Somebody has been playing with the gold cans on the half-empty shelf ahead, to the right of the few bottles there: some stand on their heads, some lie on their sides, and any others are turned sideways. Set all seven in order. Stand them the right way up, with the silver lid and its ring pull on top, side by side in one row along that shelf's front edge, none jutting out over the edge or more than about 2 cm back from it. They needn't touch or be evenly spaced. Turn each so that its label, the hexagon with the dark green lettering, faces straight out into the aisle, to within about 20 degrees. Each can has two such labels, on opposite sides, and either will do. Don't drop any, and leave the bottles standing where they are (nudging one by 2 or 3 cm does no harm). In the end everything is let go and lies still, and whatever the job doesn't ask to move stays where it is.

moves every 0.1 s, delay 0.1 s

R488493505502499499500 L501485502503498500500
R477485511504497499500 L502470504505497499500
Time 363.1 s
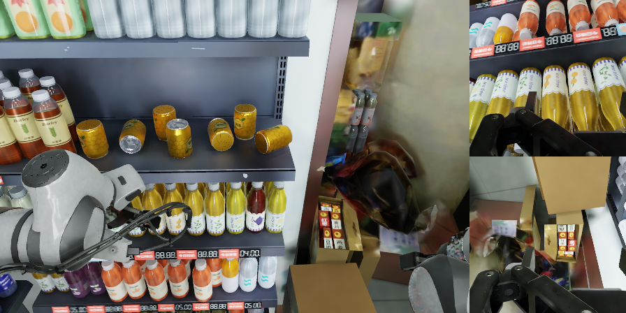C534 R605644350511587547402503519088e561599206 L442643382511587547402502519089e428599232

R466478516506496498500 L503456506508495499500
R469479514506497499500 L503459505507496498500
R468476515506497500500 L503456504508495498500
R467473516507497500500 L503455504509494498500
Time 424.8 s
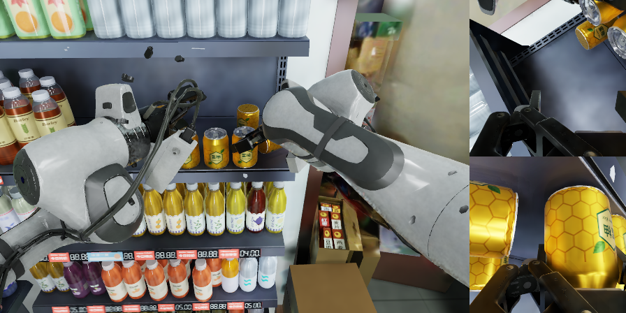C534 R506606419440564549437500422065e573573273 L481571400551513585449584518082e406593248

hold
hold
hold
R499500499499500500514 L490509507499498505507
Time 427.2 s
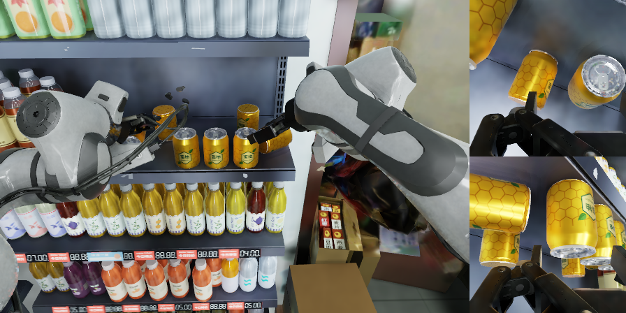C534 R516595412441564548436499423074e578572265 L438600423508558581407534486089e431582255

R500499498 L482506505497499506500
L484505504497499505500
L486504504498499504500
L486503503498498504500
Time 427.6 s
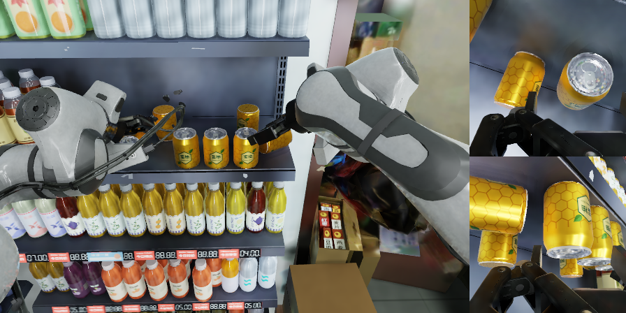C534 R516594410440564548437499423074e578572264 L434602424506560579405529485089e431580257

L486504503498498504500
L488503502498498504500
L491502501500512521500
L493501500502526538500
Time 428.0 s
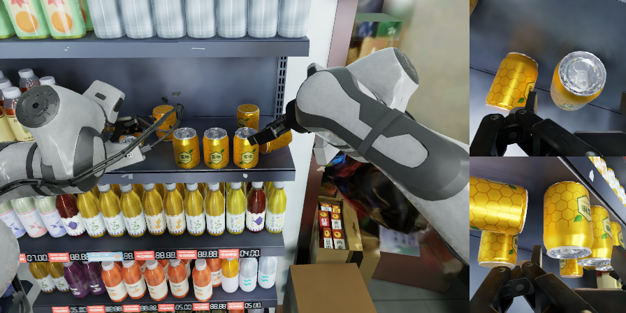C534 R516595410441564548436499423074e578572264 L431603425504562578404524486089e431580259

L495500499503538550500
L499500499503544555500
L500500498503546557500
L501499496503547558500
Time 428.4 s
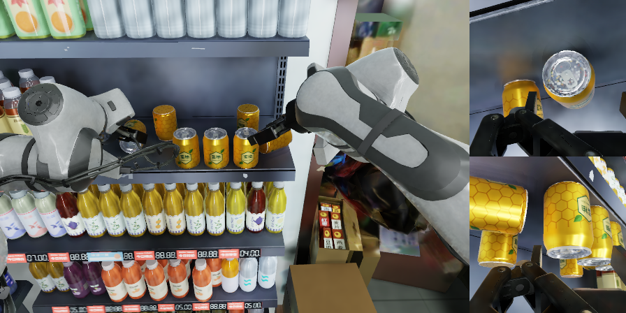C534 R516595410441564548436499423074e578572264 L429604426501562578403482516089e427580260

L502498495504548558500
L502497493504548559500
L502497493504549559500
L502497492504549559500
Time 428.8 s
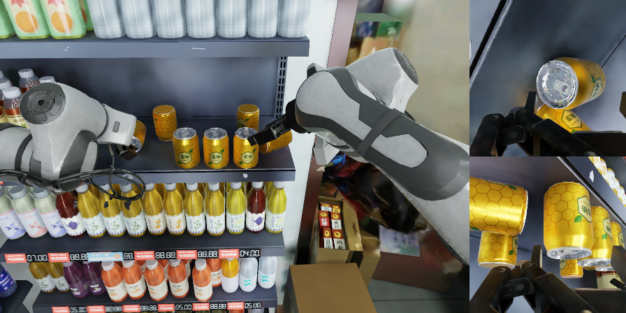C534 R516595410441564548436499423074e578572264 L429604427501563578456430557089e417582261

L502497493504549559500
L502497493504549559500
L502497493504548559500
L502497493504548559500
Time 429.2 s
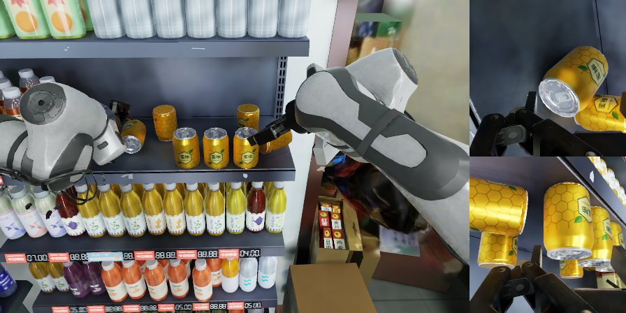C534 R516595410441564548436499423074e578572264 L428604427501563578534426559089e408584263

L502497493504548558500
L502497493504548557500
L502496494503534539500
L502496494502520522500
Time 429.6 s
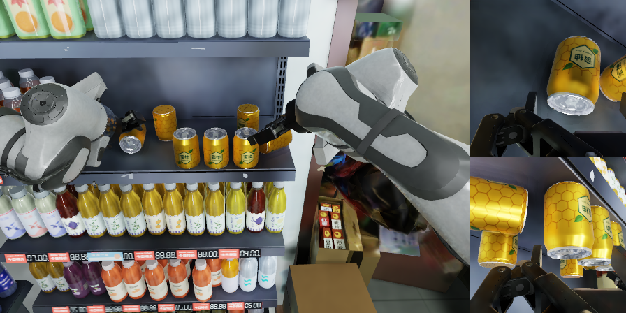C534 R516595411441564548436499423074e578572264 L428604427501563578589464529089e400588264

L502496494501509510500
L502496494501505505500
L502496495501503503500
L502495495
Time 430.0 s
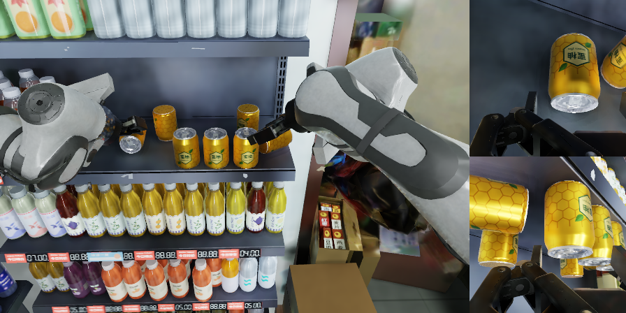C534 R516595411441564548437500423074e578572264 L428604426502563577595475518089e397589265

L502496495
L501497496
L501498497
L501500498
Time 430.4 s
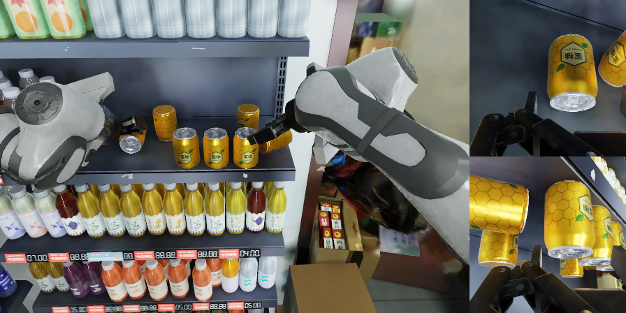C534 R516595411441564548437500423074e578572264 L429603426502563578596477516089e396591265

L502501499
L502502500
L501502500
L501502500
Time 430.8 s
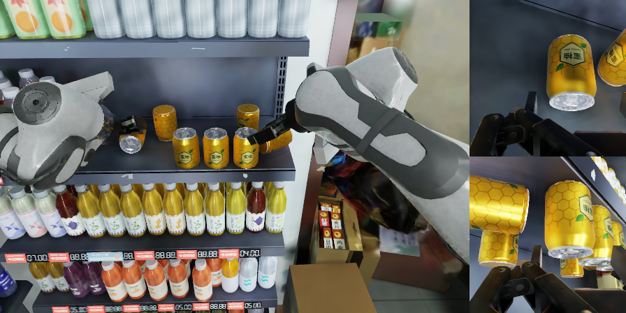C534 R516595411441564548437500423074e578572264 L429603425502562578596477516089e395591264

hold
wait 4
L501510511
L503520522
L503524528
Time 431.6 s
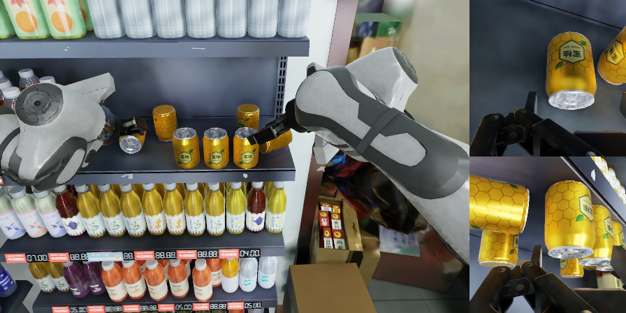C534 R516595411441564548437500423074e578572264 L429604425502563578596477516089e396590265

L504525532
L505521532
L504514527
L502508522
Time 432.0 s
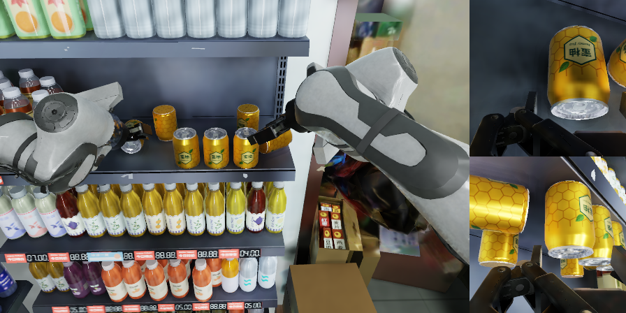C534 R516595411441564548437500423074e578572264 L430612432502564577596478516089e398587270

L500503519
L498498515
L498496512503500498500
L498495511503500498500
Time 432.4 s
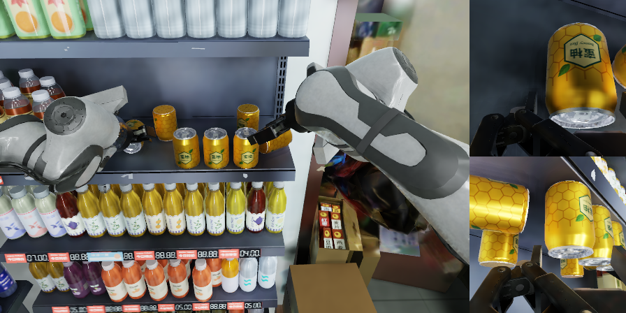C534 R516595411441564548437500423074e578572264 L430615435502564577596478516089e399585273

L499495509
L499496509
L499496508
L499497508501500499460
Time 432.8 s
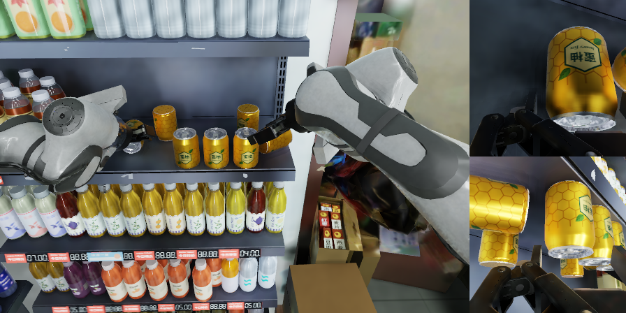C534 R516595411441564548437500423074e578572264 L430614436503563578596477515089e399585273

L499498506501499499460
L500499504500499500460
L500500502500500500460
L500496498500500500460
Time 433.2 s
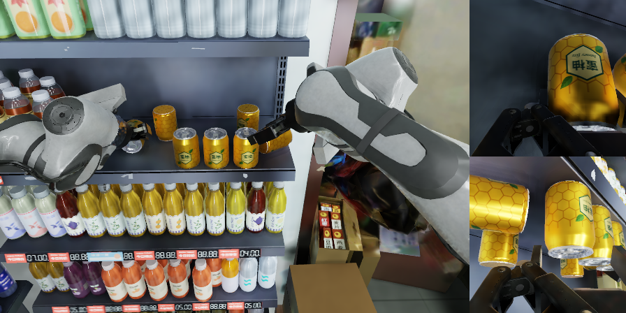C534 R516595411441564548437500423074e578572264 L430614437503562578596476515067e399585275

L500492495500500500460
L499486492500500500460
L499481489
L499482489
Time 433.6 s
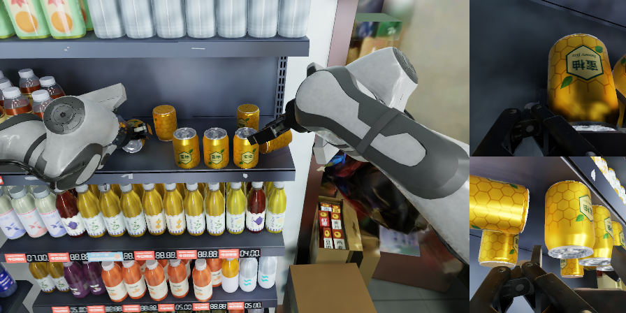C534 R516595411441564548437500423074e578572264 L430614438503562578596477515067e399585275

L499484489
L499489490
L499492490
L499493491
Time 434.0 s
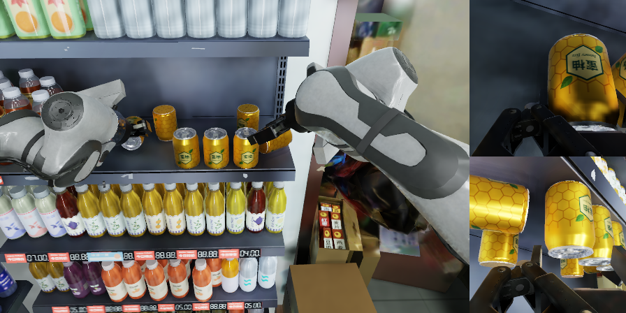C534 R516595411441564548437500423074e578572264 L430611437502562579596477516067e399585274

L499493491
L499493492
L499495494
L499497496
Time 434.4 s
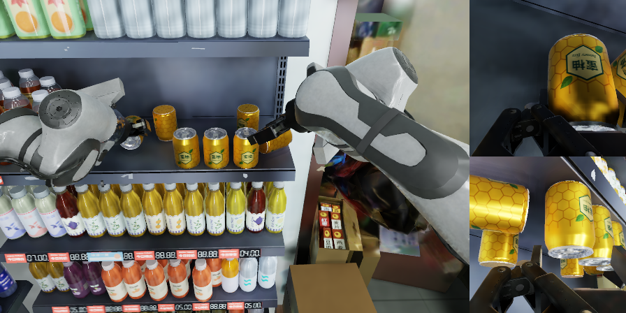C534 R516595411441564548437500423074e578572264 L430609436502562578596476516067e398586273

hold
hold
L500502501
L500502501
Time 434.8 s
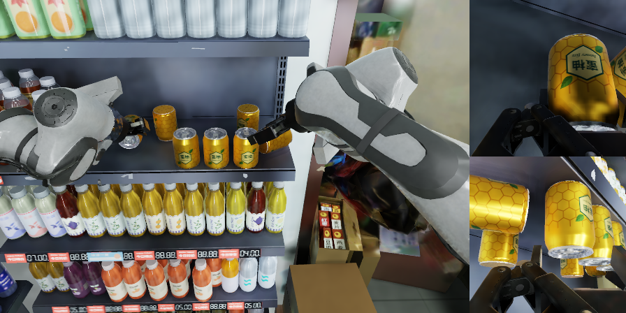C534 R516595411441564548437500423074e578572264 L430608435503562578596476515067e398587272

L500502501
L500502501
L500502501
L501502501
hold
